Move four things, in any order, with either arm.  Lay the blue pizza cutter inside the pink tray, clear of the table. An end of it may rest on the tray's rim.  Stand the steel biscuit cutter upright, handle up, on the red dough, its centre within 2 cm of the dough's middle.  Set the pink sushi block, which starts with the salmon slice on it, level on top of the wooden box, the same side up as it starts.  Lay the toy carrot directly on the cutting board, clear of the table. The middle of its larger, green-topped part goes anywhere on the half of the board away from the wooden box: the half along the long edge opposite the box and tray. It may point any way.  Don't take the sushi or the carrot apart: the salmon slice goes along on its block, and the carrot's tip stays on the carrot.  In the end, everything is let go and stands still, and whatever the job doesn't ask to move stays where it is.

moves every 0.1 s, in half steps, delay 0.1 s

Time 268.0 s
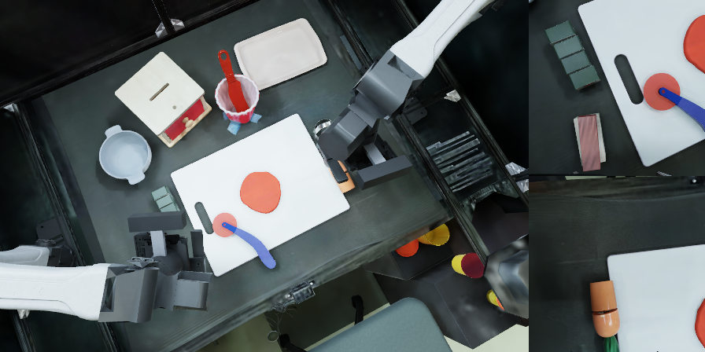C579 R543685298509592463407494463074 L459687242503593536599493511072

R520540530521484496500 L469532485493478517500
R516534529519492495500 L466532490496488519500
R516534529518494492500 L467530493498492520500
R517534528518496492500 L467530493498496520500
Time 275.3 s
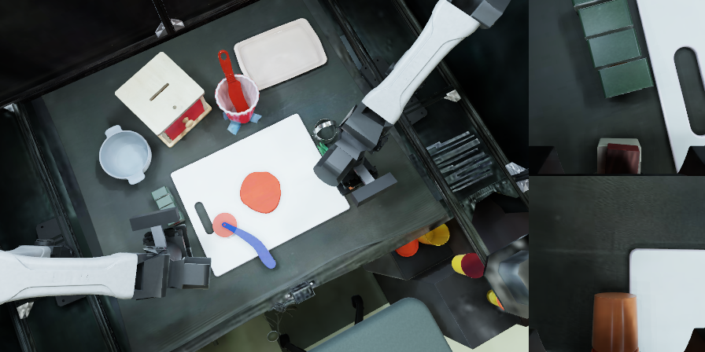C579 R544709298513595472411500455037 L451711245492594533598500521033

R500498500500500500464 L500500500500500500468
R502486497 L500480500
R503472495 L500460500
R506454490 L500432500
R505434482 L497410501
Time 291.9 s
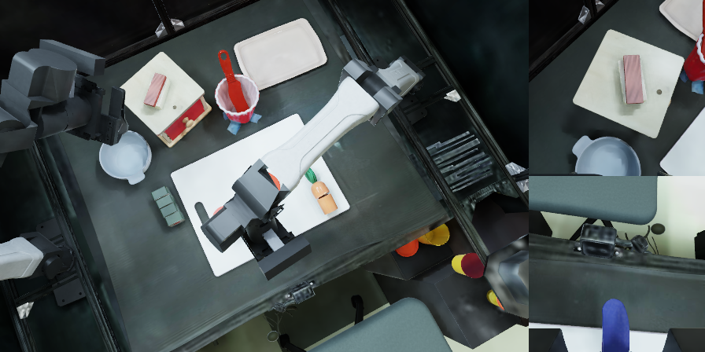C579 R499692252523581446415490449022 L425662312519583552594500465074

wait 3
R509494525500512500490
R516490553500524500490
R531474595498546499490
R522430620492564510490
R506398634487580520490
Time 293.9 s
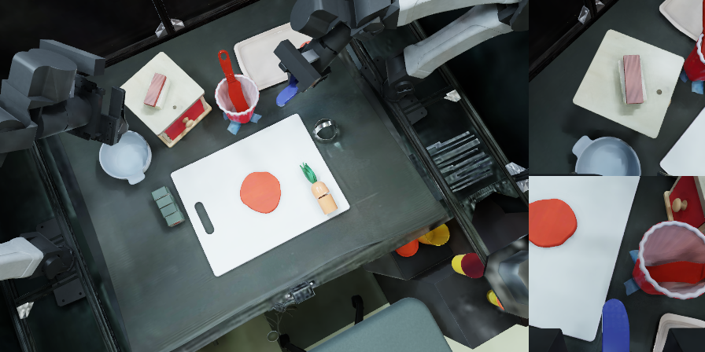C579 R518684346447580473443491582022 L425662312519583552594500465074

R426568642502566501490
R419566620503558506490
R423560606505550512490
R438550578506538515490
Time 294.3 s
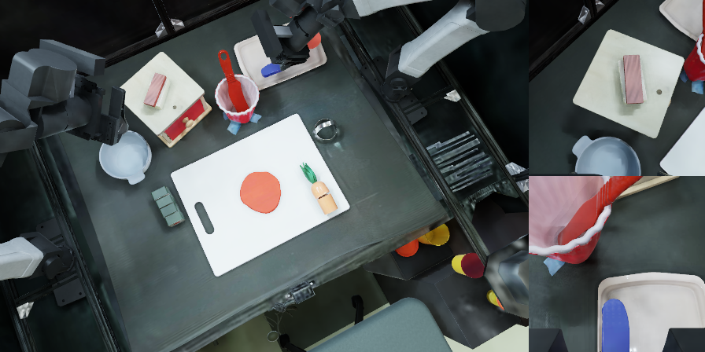C579 R509699364447584488470494595022 L425662312519583552594500465074

R453546559506530515490
R471538536505520512490
R482528524503514511490
R488514518504512509490
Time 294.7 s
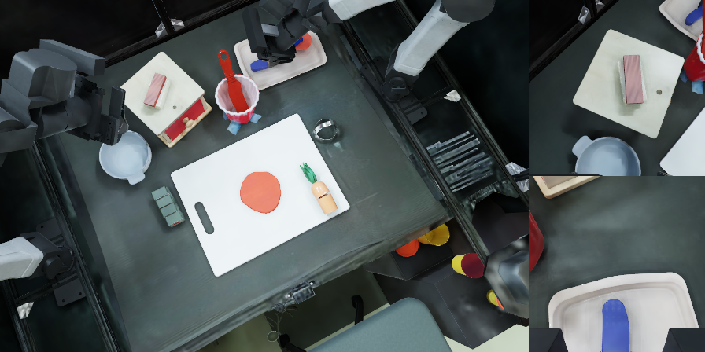C579 R504708370444582494478493597022 L425662312519583552594500465074

R490506517504510509490
R494500515503510506490
R499500513503508504490
R503500511502508501490
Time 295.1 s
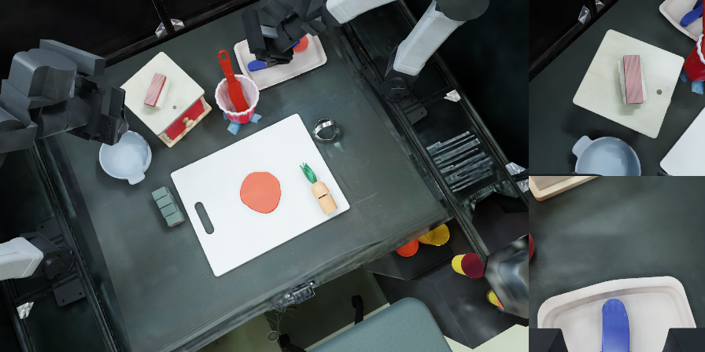C579 R502709371441580495479491597022 L425662312519583552594500465074

R506500510502508501490
R506500510502508501490
R506500510500508500490
R507500508501508498490
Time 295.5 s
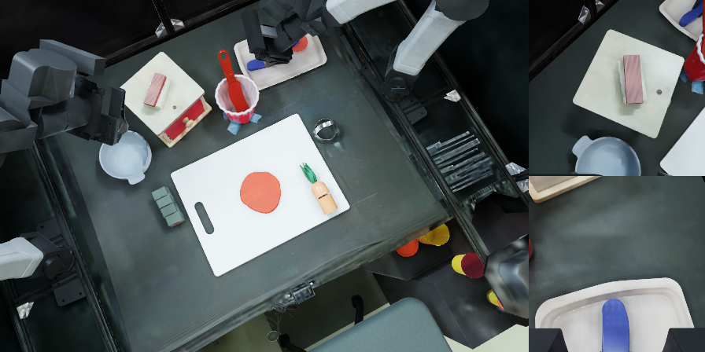C579 R502709371440580496480490598022 L425662312519583552594500465074

R506500506501506498490
R505500503
R506500501
R506500501
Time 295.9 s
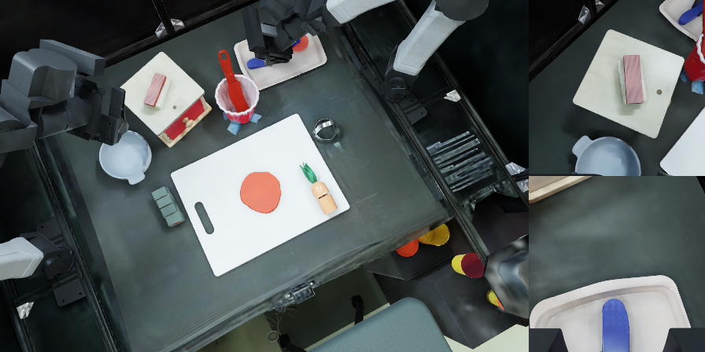C579 R502709372440580497483490598022 L425662312519583552594500465074

R504500500
R504500500
R504500500
R504500500
R504500500
R504500500
R504500497
R504500497
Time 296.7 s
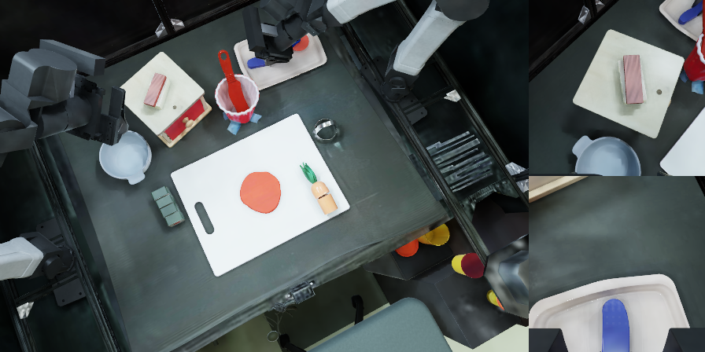C579 R502709372440580498483490598022 L425662312519583552594500465074

hold
hold
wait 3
R502500497498498499540
R501500498498498499540
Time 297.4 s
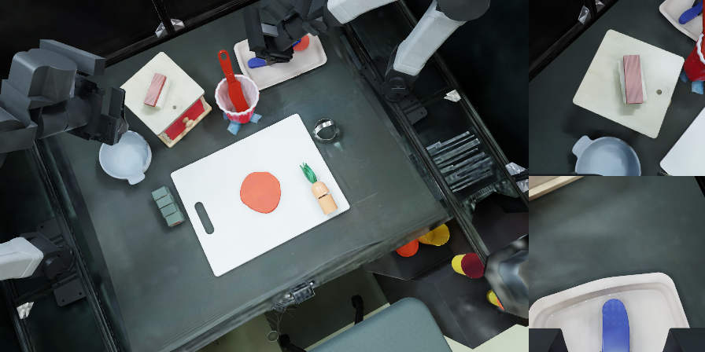C579 R503709372441580499484490598024 L425662312519583552594500465074

R499500497500498500540
R494496499501498503528
R492498498500498504509
R492498498498498503507
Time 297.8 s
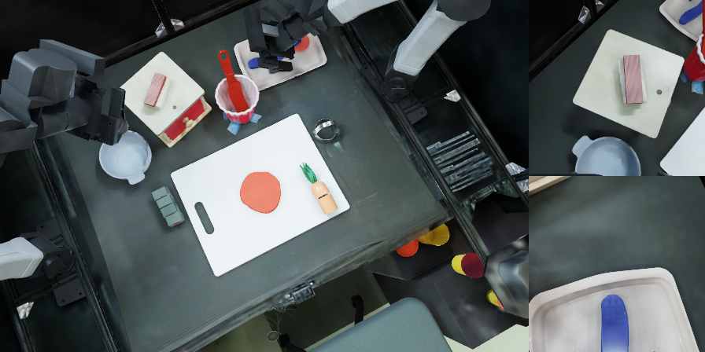C579 R504709372442581499484490598074 L425662312519583552594500465074

R492498498
R492498498
R492498498
R509478496
R525456496
R553430470499492497500
R576414446498486492500
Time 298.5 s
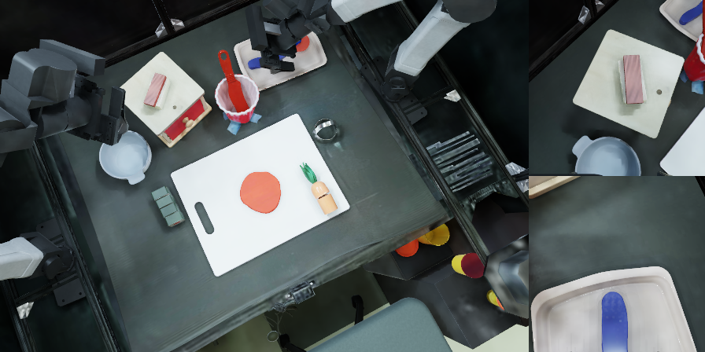C579 R506704372440580499484489598074 L425662312519583552594500465074

R594418410497478480500
R605430387496472470500
R609438375496472466500
R610436381499476465500
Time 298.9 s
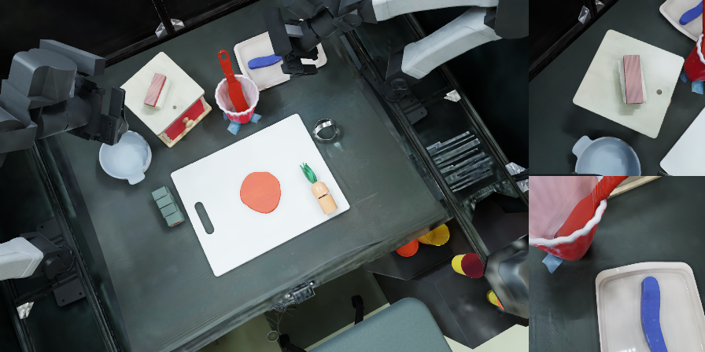C579 R520689352448584486465493593074 L425662312519583552594500465074

R614450385502482464500
R616462386504484463500
R608490400508490465500
R595508416509494471500
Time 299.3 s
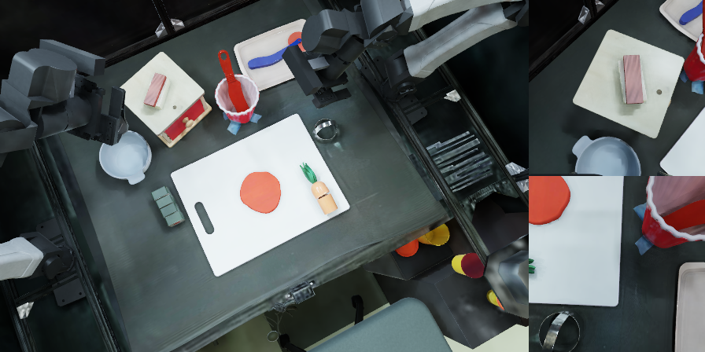C579 R535685333464591478448500585074 L425662312519583552594500465074

R567514446509504480500
R542514466507508488500
R520512488507512492500
R508510502507512495500
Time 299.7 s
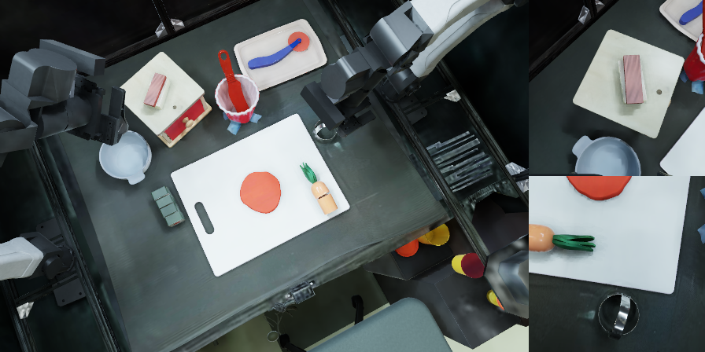C579 R543686324472593478445503583074 L425662312519583552594500465074

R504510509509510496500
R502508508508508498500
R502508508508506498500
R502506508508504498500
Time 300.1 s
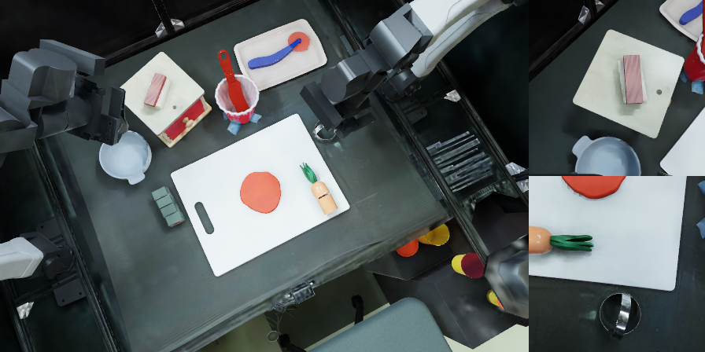C579 R543686324472594479447503585074 L425662312519583552594500465074

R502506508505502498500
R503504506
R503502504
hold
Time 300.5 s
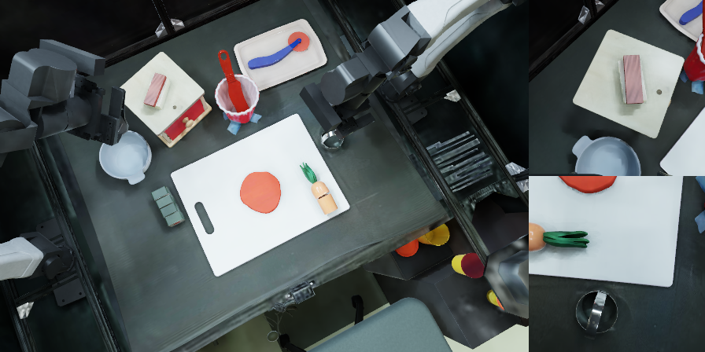C579 R544687325473595482448501585074 L425662312519583552594500465074

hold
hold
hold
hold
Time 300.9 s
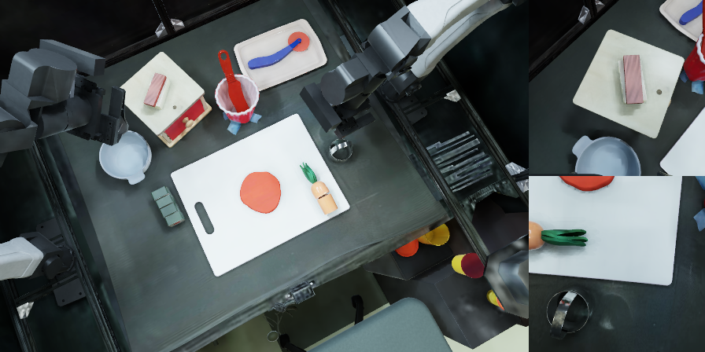C579 R544687325473595483448501586074 L425662312519583552594500465074

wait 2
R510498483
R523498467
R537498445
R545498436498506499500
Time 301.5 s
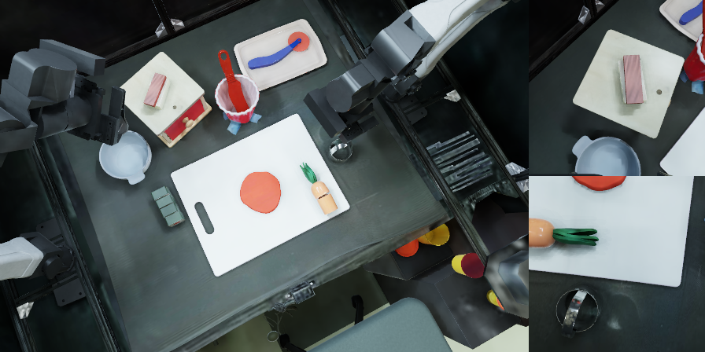C579 R547687320473594481444501583074 L425662312519583552594500465074

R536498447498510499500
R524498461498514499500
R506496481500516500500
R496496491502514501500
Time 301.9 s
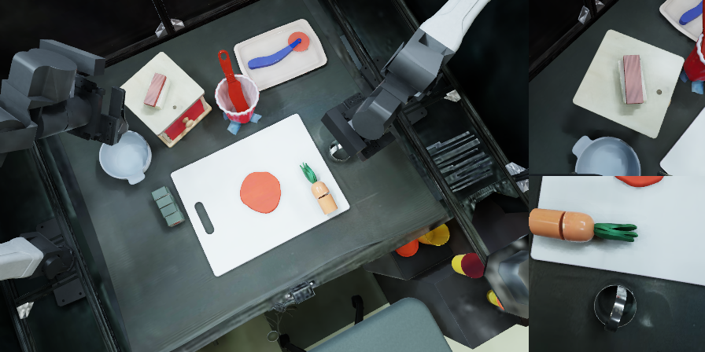C579 R554688313474595481445502583074 L425662312519583552594500465074

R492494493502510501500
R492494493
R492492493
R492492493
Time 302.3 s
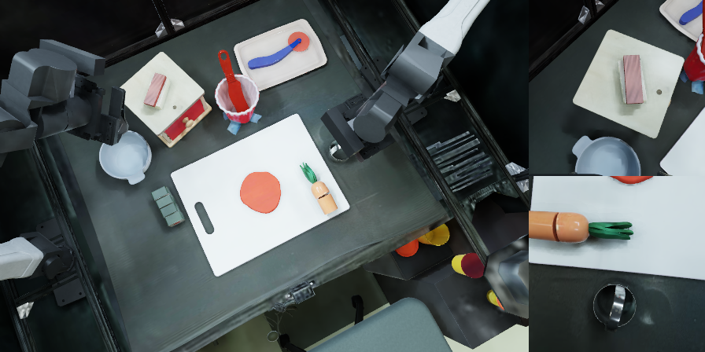C579 R554688313473595483448501585074 L425662312519583552594500465074

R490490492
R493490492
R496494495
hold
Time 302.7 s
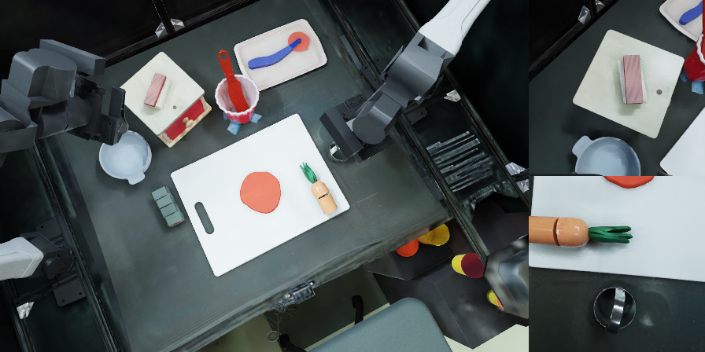C579 R553687312472595483449501586074 L425662312519583552594500465074

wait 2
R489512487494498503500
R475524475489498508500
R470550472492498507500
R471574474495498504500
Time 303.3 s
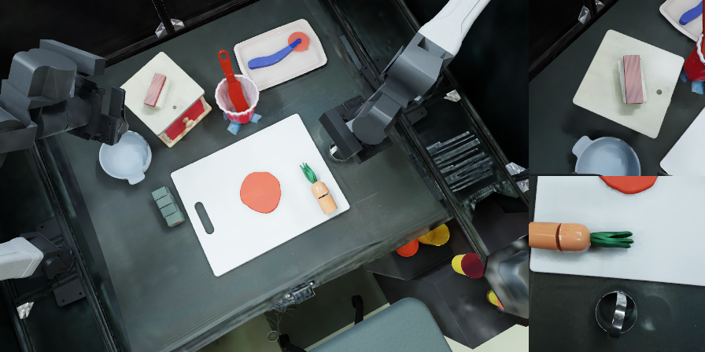C579 R551688310471594481449502586074 L425662312519583552594500465074

R475584484
R476578486497498501500
R476562486496498503500
R477552485494496503500
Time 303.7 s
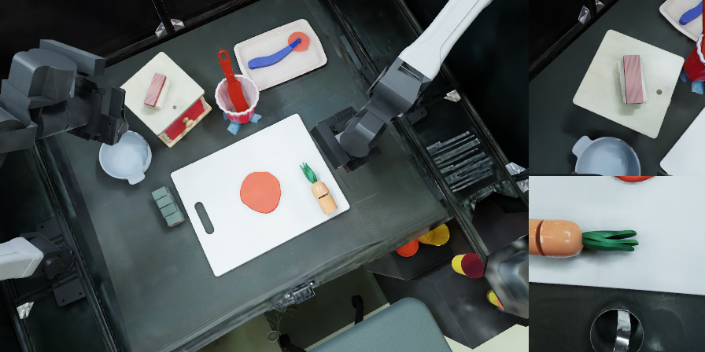C579 R549700310473595485449500586074 L425662312519583552594500465074

R484540489494496503500
R488534493495496502500
R491526495
R495524497
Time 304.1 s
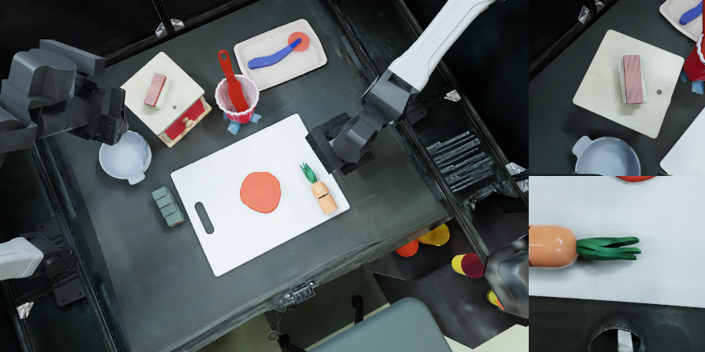C579 R547704309472595484449500586074 L425662312519583552594500465074

R498520499
R499518502
R501516503
R501516503
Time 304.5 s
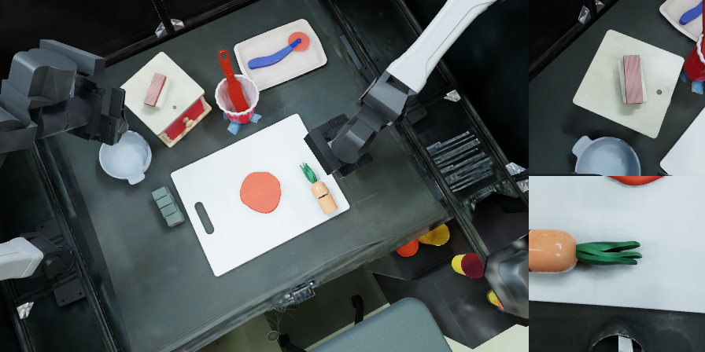C579 R547705308471594483449500586074 L425662312519583552594500465074

R503516502
R503512502
R502506497
R500502496
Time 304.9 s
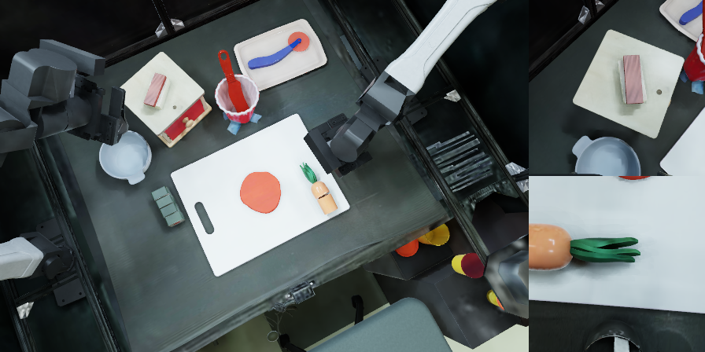C579 R547706309472594483448500586074 L425662312519583552594500465074

R500500496
hold
hold
hold
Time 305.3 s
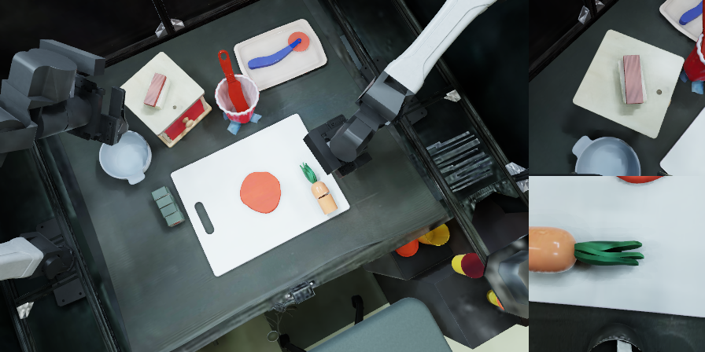C579 R547706308472594481448501585074 L425662312519583552594500465074

hold
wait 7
R501502503503500499460
R501502503503500499460
R501500503503500499460
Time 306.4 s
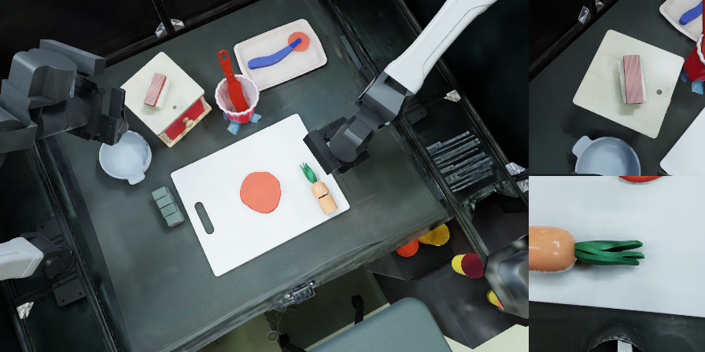C579 R547707308473594481448502585052 L425662312519583552593500465074

R501500503502500501460
R501500503502500501460
R501500503502500501460
R501472503
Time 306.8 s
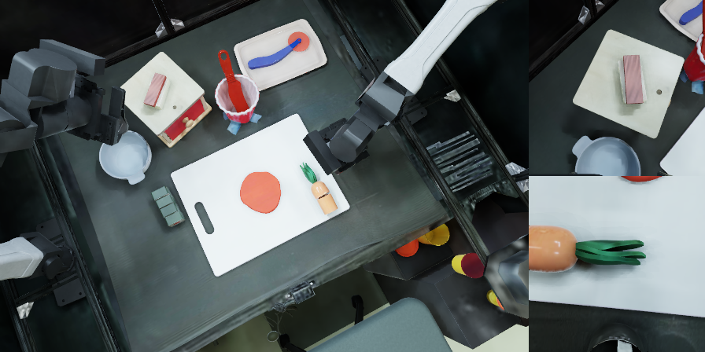C579 R547707308473594481448502585052 L425662312519583552593500465074

R503444504
R501426503
R496416495
R494434494494500506490
R498460499
